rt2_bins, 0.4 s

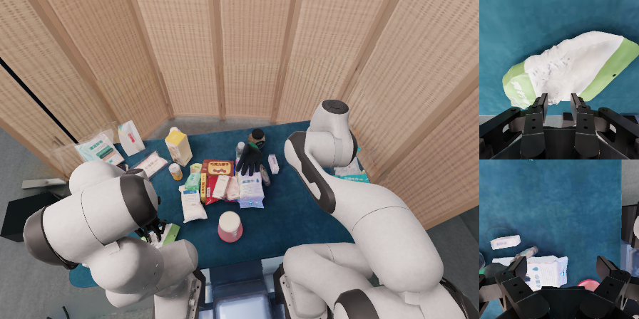R 335 -251 322, 1 2 -100, -100 0 -1, 85. L 176 356 63, -48 -5 -87, 10 -100 0, 30. Camera -126 16 1117, 54 -3 -84, -5 -100 0

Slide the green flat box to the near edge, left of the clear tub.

0 128 128 128 128 128 128 0 120 113 128 128 128 128 166
